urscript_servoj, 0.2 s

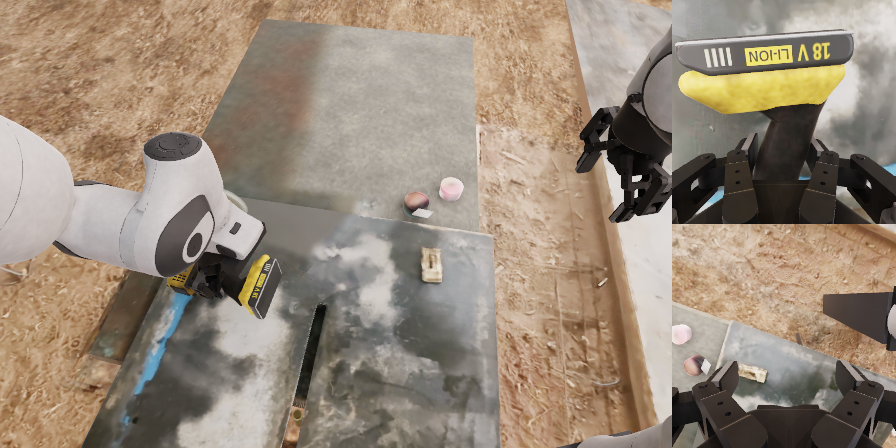R joints 0 -42 0 -153 -1 112 46, 332 -383 319, 2 -1 -100, -100 1 -2, 85. L joints -14 11 -10 -141 3 151 52, 435 180 84, -1 0 -100, -83 55 1, 42. Camera 7 61 782, 59 -12 -80, -19 -98 0
servoj([-0.0045, -0.7257, -0.0005, -2.6670, -0.0113, 1.9567, 0.8005]) # right
rq_move(0) # right
servoj([-0.2487, 0.1844, -0.1749, -2.4633, 0.0584, 2.6362, 0.9011]) # left
rq_move(130) # left

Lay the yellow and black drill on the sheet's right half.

servoj([-0.2485, 0.1920, -0.1744, -2.4542, 0.0590, 2.6391, 0.9013]) # left
rq_move(249) # left
